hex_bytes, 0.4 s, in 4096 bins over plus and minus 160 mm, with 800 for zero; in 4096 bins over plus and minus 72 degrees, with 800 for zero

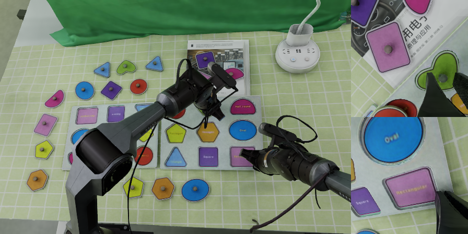R 139 815 217, -14 96 24, 91 22 -35, 5. L 2 766 387, 11 96 27, 63 14 -76, 31. Camera 837, -11 90 41, 99 12 0

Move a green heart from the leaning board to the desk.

7FF7FE803800800800F4F8097F87F17FF8057FDADB
